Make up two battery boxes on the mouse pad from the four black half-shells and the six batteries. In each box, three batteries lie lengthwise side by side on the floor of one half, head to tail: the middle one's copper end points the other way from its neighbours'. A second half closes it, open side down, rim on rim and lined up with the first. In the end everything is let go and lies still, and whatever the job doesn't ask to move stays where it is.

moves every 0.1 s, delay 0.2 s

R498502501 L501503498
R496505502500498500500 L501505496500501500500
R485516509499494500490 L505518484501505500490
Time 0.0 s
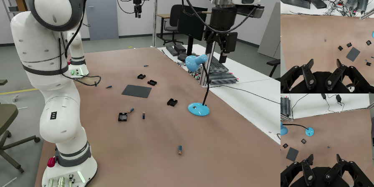C532 R569560398506600503518502402088e449511368 L496561662504600495529494405088e383512625

R476526515499490500490 L508528475501509500490
R464538521499486499493 L512541464501511499492
R461544522499484499500 L513546462501512499500
R457547523499484499500 L513550459502513499500
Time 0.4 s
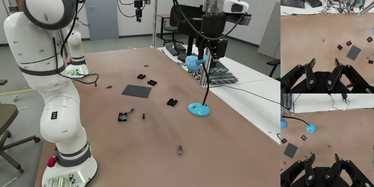C532 R560570404505600503532501405078e442510367 L499571652503600495518494402078e383512624

R458547524499484500500 L513550458502514500500
R459546524499483500500 L514549459502514500500
R459546524499483500500 L515549460501513500500
R459546525500484499500 L515549459501513499500
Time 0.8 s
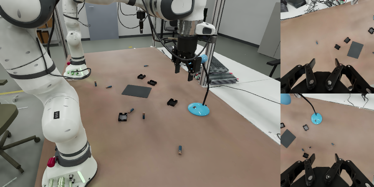C532 R542589414503600502554500416078e430510365 L504592634502600496498496400078e385513621

R458546524500484499500 L515549459501514499500
R458546524500483500500 L515549459501514499500
R458546525500483500500 L515548459501513500500
R459545525500484500500 L515548459502513500500
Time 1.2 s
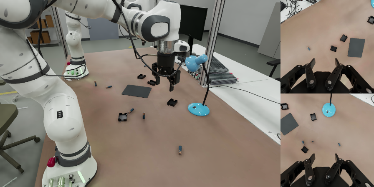C532 R524609424503600501573499432078e423510363 L511613616502600497477497403078e393516619

R459545524500484500500 L515548459502514500500
R459545524500483500500 L516548458501514500500
R460546525500483500500 L517549459501513500500
R459547526500484500500 L517548459501513500500
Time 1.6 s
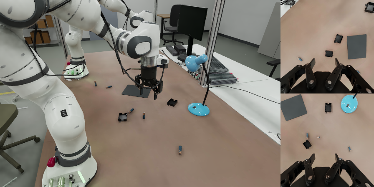C532 R506627434502600501588499453078e423510363 L516634598501600499458499409078e406523616

R459546526500484501500 L516548458501514500500
R460546526500483501500 L516547460501513500500
R460546526500483501500 L516546462501512500500
R462545524500485500500 L513536471500509500500
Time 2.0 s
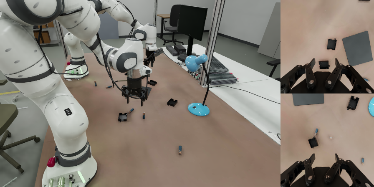C532 R489647444501600500597499476078e430510370 L522655581500600500441500419078e418535612

R465543522500486500500 L510526480500506500500
R477532515500490500500 L505511494500503500500
R485523511500494500500 L502504497
R496509505
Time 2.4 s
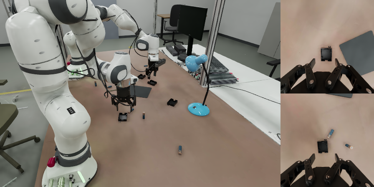C532 R474664453500600500600500496078e439511380 L526667572500600500433500425078e426544608

R498503503
hold
hold
hold
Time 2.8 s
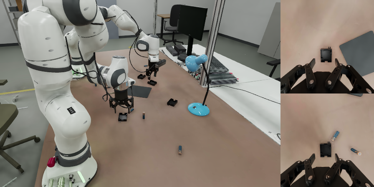C532 R473667454500600500600500499078e442513385 L526667572500600500433500426078e427545608

hold
L500503499
L499507498
L500514497500501501500
L503519497
L504520498
L503519499
L501512500500500499460
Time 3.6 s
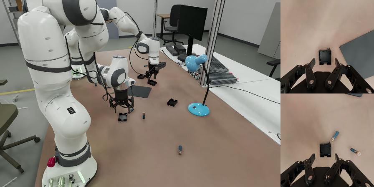C532 R473667454500600500600500499078e442513384 L526674571499600500432499426078e429548607

L501506500500500499460
L501502500500500499460
L500501500500500500460
L500499500500500500460
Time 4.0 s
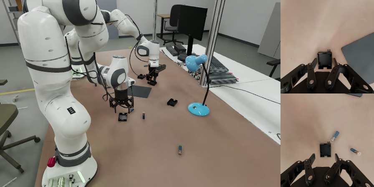C532 R473667454500600500600500499078e442513384 L526677571499600500432499426056e430551607

L500497500500500500460
L500487500500500500460
L500478500500500500460
L493473497500495500490
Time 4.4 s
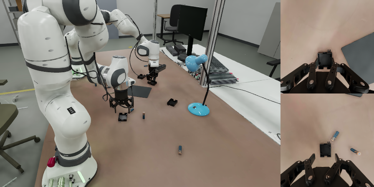C532 R473667454500600500600500499078e442513384 L526675571500600500432499426052e429549607

L487475495500490501490
L470486486500478500490
L458493478500467500490
L444500471501460500490
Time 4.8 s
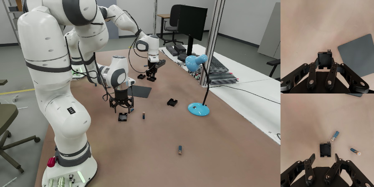C532 R473667454500600500600500499078e442513384 L522665568499600499447499415052e424542606

L441500470501455500490
L443502472501455499490
L445504473501457499490
L459507480500468499490
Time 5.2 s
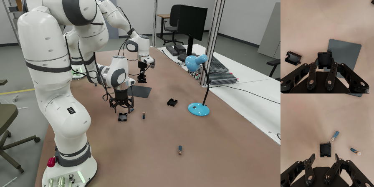C532 R473667454500600500600500499078e442513384 L498665555498600500508500400052e414532600

L472508486500478499490
L489507496500488499490
L496505500500496500490
hold
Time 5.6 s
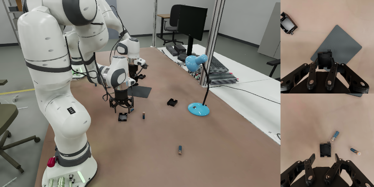C532 R473667454500600500600500499078e442513384 L485668549499600500542501409052e408528596

hold
hold
hold
R501502501 L500502499
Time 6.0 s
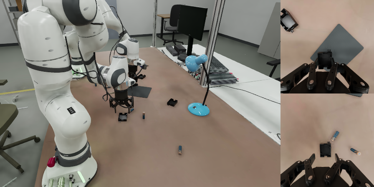C532 R473667454500600500600500499078e443513385 L485668549499600500543500410052e407528595

R502504502 L499502498500501499490
R501512504500501500500 L499507498
R500518507 L499513499
R500521506 L500517501
R501520504 L501516501
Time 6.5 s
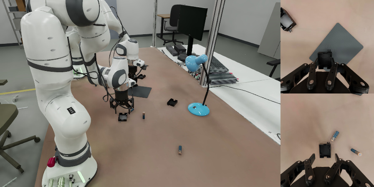C532 R473670455500600499600500498078e446514387 L485671548499600500542500409052e408529594

R500513503501501500460 L501509500
R499508503501501500460 L501505500
R500502502500500500460 L501502500500500500516
R500501501500500500460 L501501501500500500516
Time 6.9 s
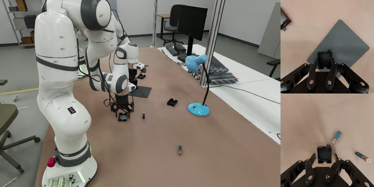C532 R473676456500600500600500497065e451517392 L485676548499600500542500409052e411531593

R500500501500500500460 L500500501500500500516
R500498501500500500460 L500500501500500500511
R500487501500500500460 L500494500
R499478501500500500460 L500488500
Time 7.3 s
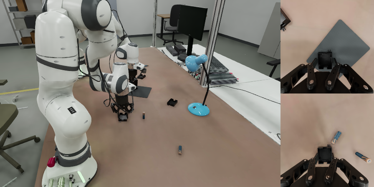C532 R473676456500600500600500497052e450516391 L485676548499600500542500409068e410531593

R501472506500502501490 L498478501
R503475511500505501490 L495473502500500501500
R512485530500512501490 L481478505499501506500
R517494544500518500490 L469484507497502510500
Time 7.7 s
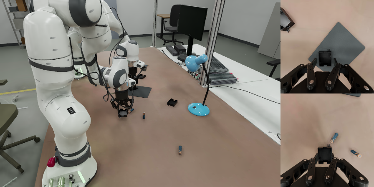C532 R474666458500600500600500493052e447514388 L485669548499600500542500409068e407528595

R522501557499522501490 L452493510495502515468
R525503561499524501490 L441496513494503517468
R527500564499524500490 L433497514493504519471
R526500564499525500490 L434496514492503519480
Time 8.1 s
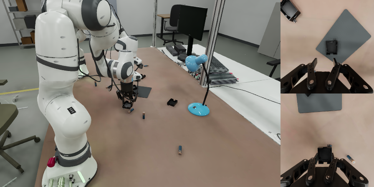C532 R483664479500600500592500462052e453519396 L466665552479598495538503408056e402523600

R525501563500525500490 L433496514492503520489
R526501563500525500490 L434496514492503520500
R525502563499525500490 L436497513492503519500
R525503563499525500490 L437497513492502518500
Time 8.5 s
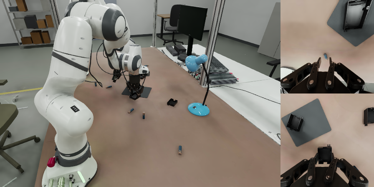C532 R493664504500600501572501430052e461531411 L438663558451586486532503405036e398519605

R522506555499521500490 L450497511493502514500
R518509545499517501490 L462497508495501510500
R510509527500510501490 L482497503498501505500
R505507515500504500490 L491499502
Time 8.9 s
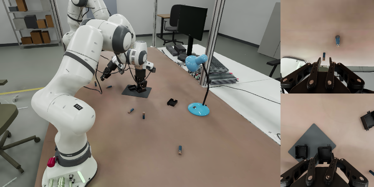C532 R503666526500600500546499411052e465545423 L417662562434572480529500404036e397518607

R499504504
R498502503
R499502501
hold
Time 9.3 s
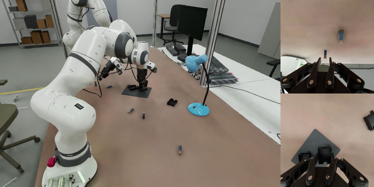C532 R504668530501600500542499409052e466551427 L415662562432571480529500404036e397518607

hold
R499501501
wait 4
R499502501 L499501500
R498503501 L498502499
R497508501 L494508499
R496512502500500501490 L491513498
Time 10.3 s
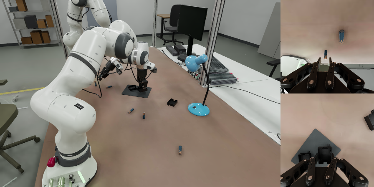C532 R503669530500600499543499410052e466552428 L414662563432571480528500404036e397518607

R497515502 L488518497
R499514502 L487520495
R500508501 L488518495499500501500
R500504500 L490516496
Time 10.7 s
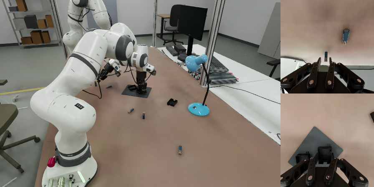C532 R502674531499600499543500410052e466554429 L410668562432571481528501404036e399520606

R501501500501500500516 L495510497499500500464
R501501500501500500516 L497505497500500500464
R500501500500500500516 L498501498500500500467
R499500499500500500509 L500500499500499500476
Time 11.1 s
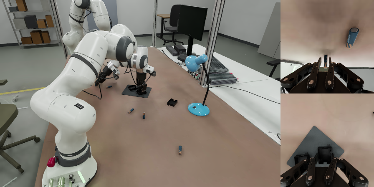C532 R502675531499600500543500409059e466555430 L407673561432571480528500404024e402522605

R499494500 L500499499500499500486
R500489499 L500498500500500500487
R500479497 L500489500500500500487
R500474495499499501500 L500481500500500500487
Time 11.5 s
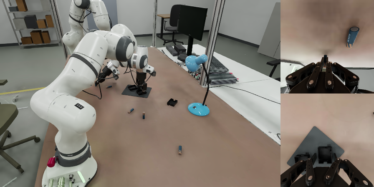C532 R502673531500600500543500410068e466553429 L407673561432571480529500404013e401521605

R501477482495495503500 L504477499501500498490
R502485469491492505500 L508480498502499495490
R505494451487488509468 L521490494505499488490
R505497441484485512468 L531497493508499481490
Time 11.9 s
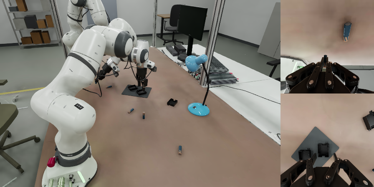C532 R503665524496600493548495413068e467549426 L409665560435573481529500404013e394517605

R506497434483483515472 L540502489511499475490
R507496435484483515481 L543502490512499474490
R506497435484484516491 L547502490512498473490
R507497434485484517500 L547502491512498473490
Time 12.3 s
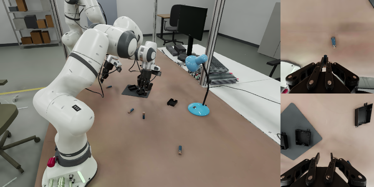C532 R506663497482593467570488429036e472548422 L425664556463593492531504405013e385514604

R507498438486485518500 L547502491511498472490
R508497441487487518500 L545502491511498473490
R505498468493493510500 L529503495507499484490
R503499482496496505500 L529503495507499484490
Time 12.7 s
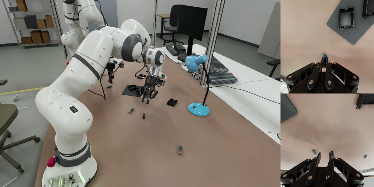C532 R508662470469576443586496448036e477550420 L444664552502600506536505407013e384514602

R500497493498497502500 L523500497504499488490
R501499484496497505500 L531500493506499482490
R503501490498498503500 L522502495504499488490
R503500493 L534501493507499480490
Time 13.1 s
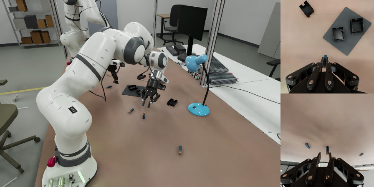C532 R509662464467572439588500453036e479552419 L454664551521597514538505408013e388516599

L542501492509498476490
L551499488510498470490
L545503486508498474490
R500500498 L529503494505499483490
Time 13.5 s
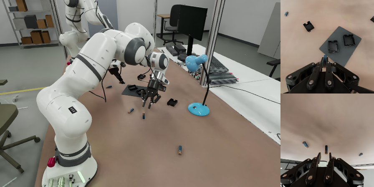C532 R509662463467571438588500453036e480552419 L470664547550583525541503409013e392519593

L521501498503500489490
L509500499501500495490
L504500499
hold
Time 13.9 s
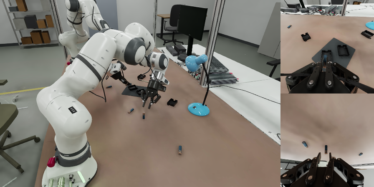C532 R509662463467571437588500453036e480552419 L478665545564571530542500409013e396524585

L502500501
hold
hold
hold
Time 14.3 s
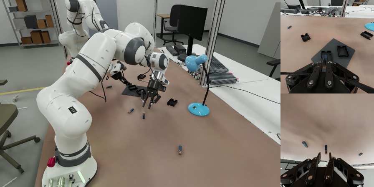C532 R509662463467571437588500453036e480552419 L479665545564571530542500409013e396525585

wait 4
R500502499 L502500501
R500503498 L505499502
R498508495 L511500505
R496512492 L516502507
R494517489 L517508507
R494519488 L514511506
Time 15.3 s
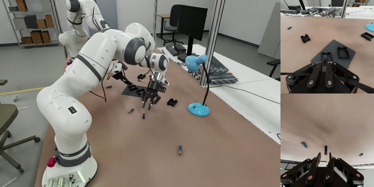C532 R508665461467570437588500453036e480552419 L483665547564570530542501409013e398526585

R495517489 L507514502
R496515490 L502515500
R497508494500500500465 L500514499
R499504497500500500465 L500512499
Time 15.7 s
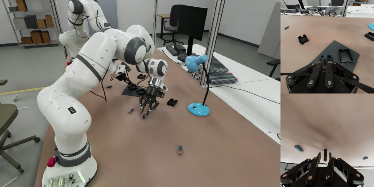C532 R506672456467571437588500453036e480551418 L486670549564571530542501409013e401528584

R500501500500500500468 L501506499
R501500500500500500478 L501503499
R500499500500500500487 L501501499500500500514
R500497500500500500487 L500501500500500500505
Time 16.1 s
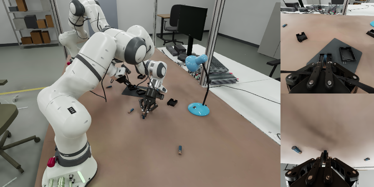C532 R506673455467571437588500453013e480551418 L486673549564571530542501409013e403531582

R500489500500500500487 L500501500500500500505
R500481500
R500478499 L500493500
R499480499 L500487500
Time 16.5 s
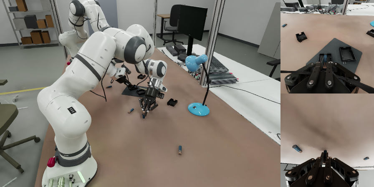C532 R506669456467571437588499453013e480549417 L486674549564571530542501409017e403530582

R499490499 L499475501
R499496500 L497468501
L495471502503503503500
L493479503505506506500
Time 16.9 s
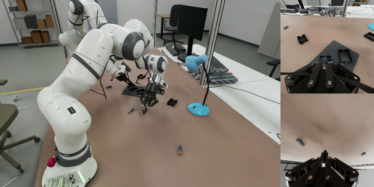C532 R506664455467571437588500453013e478546415 L487665548564570530542500409017e400527585

L487492504510513511518
L483498503513520515518
L479500504515524517515
L479499504516526518507
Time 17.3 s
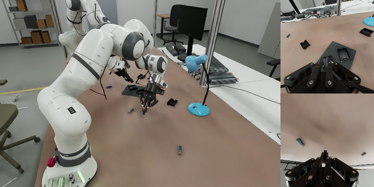C532 R506664455467571437588500453013e478546415 L482660549560575528522518404029e395522590

L478499504515527518500
L478499503514528517500
L478500504513529517500
L478499504512529517500
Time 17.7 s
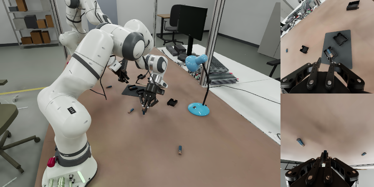C532 R506664455467571437588500453013e478546415 L474660550550583524476540412036e392519594

R499500505501500498490 L478499504511530516500
R498500509503501495490 L478499504511531515500
R497500522508503487490 L478500504510532515500
R495500530511504482490 L478499503509532515500
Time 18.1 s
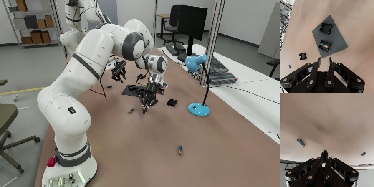C532 R506664458468573439588498453013e477544415 L465661551540590519431543441036e388516598

R492501539515505478490 L479498504507532515500
R492503542516506476490 L478499505506532514500
R493503543518507475490 L478499504505533513500
R493502542518508475490 L478500504504533513500
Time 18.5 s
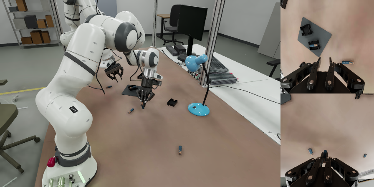C532 R504664474489590457581483444013e468536413 L456660552528595514405530487036e384514601

R494502543519508476490 L478499503503533513500
R495502543520507477490 L478499503503535512500
R495502544521507478490 L477499503501536511500
R495501544521508479490 L477498504500536511500
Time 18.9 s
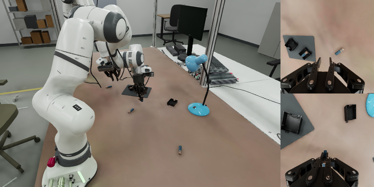C532 R501664494518597483566476429013e458530412 L448661553516598509407512536036e380512604

R494501544522508480490 L478500504499536511500
R496500544522507480490 L478503504498537511500
R498501526514504488490 L485503502498523507500
R498501526514503489490 L489507502498515505500
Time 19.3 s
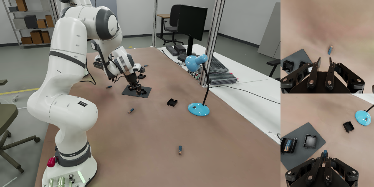C532 R499664512545589509551484415013e450531417 L440661554505600503434501575036e376511605

R501499518510502493490 L495505501499508502500
R495502527514502489490 L494510501499508502500
R495502518510503494490 L497506500499506501500
R497499521511501493490 L498508500
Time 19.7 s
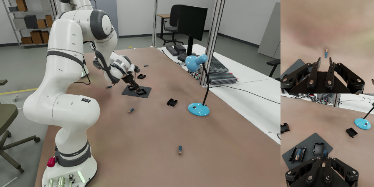C532 R498664521556580520545491411013e444534422 L437663554500600501447499585036e377511604

R498502516510502494490 L501508500499502500500
R499501513508501495490 L500507501
R496504506503500498490 L501504501
hold
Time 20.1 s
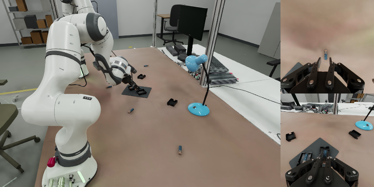C532 R496664529564571530543500410013e439538426 L436667554499600500449500586036e379512603

hold
R498501499
R498501499
hold
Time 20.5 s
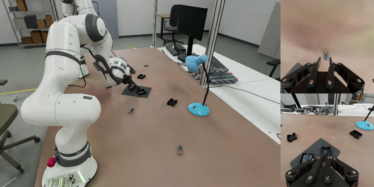C532 R497664529564570530543500409013e438539427 L436667554499600500450500586036e380512603

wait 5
R502501501 L499501500
R504501502 L499503499
R511502506 L497511498500499500500
R517503509 L496518497
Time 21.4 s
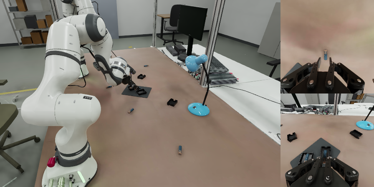C532 R497664528564571530542500409013e439539427 L436667554500600500450500586036e381513603

R517508509 L497522497
R513511507 L500521498
R506514505 L501513499500499500464
R502515504 L501508499500499500464
